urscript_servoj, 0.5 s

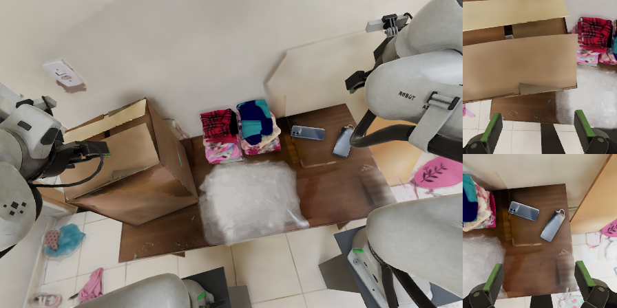R joints -7 -47 -6 -167 -5 145 2, 381 -391 472, 41 -7 -91, -16 -99 0, 91. L joints 5 -63 6 -161 1 127 10, 351 354 576, 48 -1 -88, 0 -100 1, 90. Camera -8 2 1003, 51 4 -86, -24 -95 -18
servoj([-0.1285, -0.8221, -0.1106, -2.9162, -0.0940, 2.5304, 0.0315]) # right
rq_move(0) # right
servoj([0.0830, -1.0932, 0.0987, -2.8087, 0.0143, 2.2153, 0.1696]) # left
rq_move(1) # left

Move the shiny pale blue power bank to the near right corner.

servoj([-0.4084, -0.1006, 0.1036, -2.7707, -0.3540, 2.9226, 0.4432]) # right
